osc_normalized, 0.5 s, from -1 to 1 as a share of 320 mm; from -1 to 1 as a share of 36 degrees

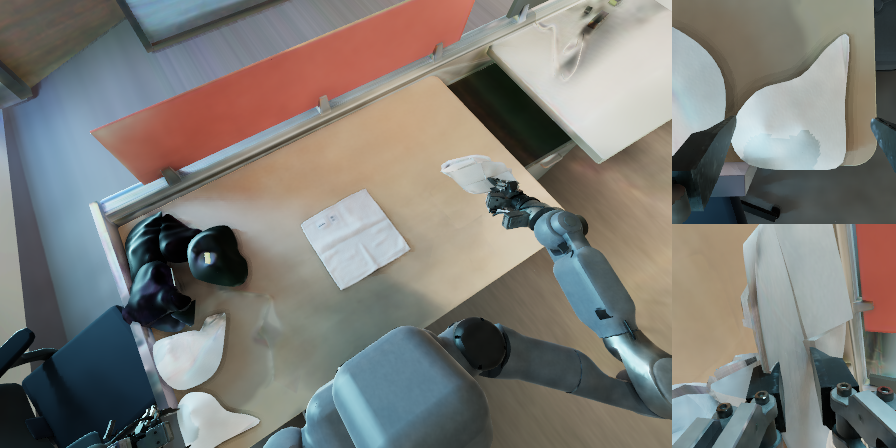R 322 -646 242, 77 -27 -58, 55 -18 81, 21. L 185 455 200, -2 -38 -92, -100 4 1, 87. Camera 114 52 1155, 34 -20 -92, -51 -86 0

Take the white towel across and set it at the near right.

[-0.018, -0.191, -0.273, 0.027, 0.056, -0.119, 1.00, 0.002, -0.002, 0.000, 0.000, 0.000, 0.000, -0.98]
